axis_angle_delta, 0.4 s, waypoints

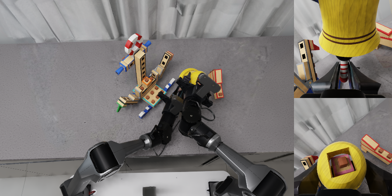R 387 -195 188, 86 -31 -41, -48 -78 -41, 76. L 408 -145 87, 90 -42 -8, -41 -80 -45, 12. Camera -6 -8 888, 42 1 -91, -2 -100 -2

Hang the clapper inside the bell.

right position: 0.4 0.0 0.0; rotation: 0.45 0.83 0.33 12.5; gripper: 3.6
left position: 0.1 0.1 0.1; gripper: 0.0
